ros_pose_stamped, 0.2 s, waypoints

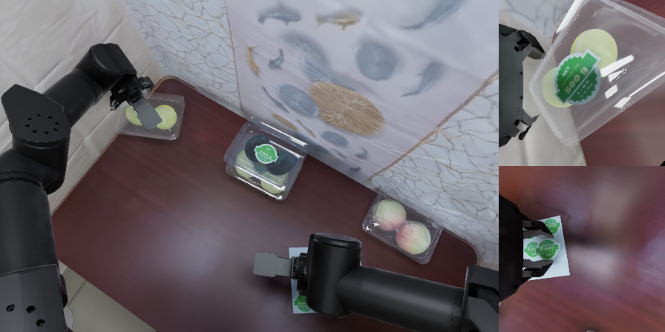R 295 -33 42, 0 0 -100, 91 42 0, 48. L 454 625 41, 12 32 -94, -94 34 0, 98. Camera 178 53 980, 28 18 -94, 53 -85 0
right_pose: {position: {x: 0.2953, y: -0.0326, z: 0.0416}, orientation: {x: 0.541, y: 0.841, z: -0.002, w: 0.001}}
right_gripper: {position: 0.0476}
left_pose: {position: {x: 0.4536, y: 0.6254, z: 0.0415}, orientation: {x: -0.564, y: 0.807, z: 0.099, w: 0.141}}
left_gripper: {position: 0.0982}

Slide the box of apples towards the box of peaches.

right_pose: {position: {x: 0.3007, y: -0.0341, z: 0.0544}, orientation: {x: 0.542, y: 0.841, z: 0.000, w: 0.002}}
right_gripper: {position: 0.0374}
left_pose: {position: {x: 0.4536, y: 0.6254, z: 0.0415}, orientation: {x: -0.564, y: 0.808, z: 0.098, w: 0.141}}
left_gripper: {position: 0.0988}
